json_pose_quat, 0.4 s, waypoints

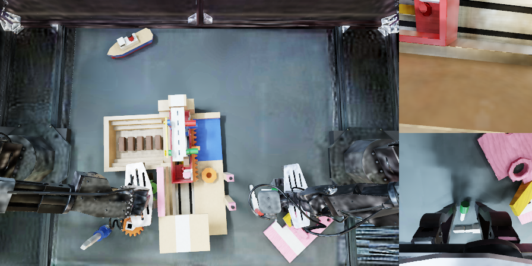R -83 -221 20, -3 27 -96, -99 -12 0, 29. L -79 139 17, 2 0 -100, -99 -16 -2, 33. Camera 0 1 699, 12 0 -99, 1 -100 0
{"right": {"position": [-0.083, -0.221, 0.020], "rotation": [0.090, -0.743, 0.656, 0.102], "gripper": 0.029}, "left": {"position": [-0.079, 0.139, 0.017], "rotation": [0.006, -0.762, 0.647, -0.005], "gripper": 0.033}}

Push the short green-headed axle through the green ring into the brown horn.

{"right": {"position": [-0.083, -0.219, 0.014], "rotation": [0.090, -0.742, 0.657, 0.101], "gripper": 0.030}, "left": {"gripper": 0.000}}
